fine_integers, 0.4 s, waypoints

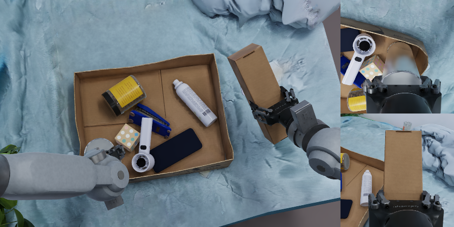R 463 -293 220, 76 14 -63, 29 -95 13, 73. L 418 161 120, 42 7 -90, -19 98 -1, 81. Camera 99 35 1261, 33 -7 -94, -21 -98 0
46337,-29349,22034,-27919,-5034,-13408,7279,41765,16150,12043,-2626,26890,405,8129

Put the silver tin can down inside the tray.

46353,-29369,22054,-27918,-5022,-13415,6595,41818,16165,12042,-2636,26880,402,10170
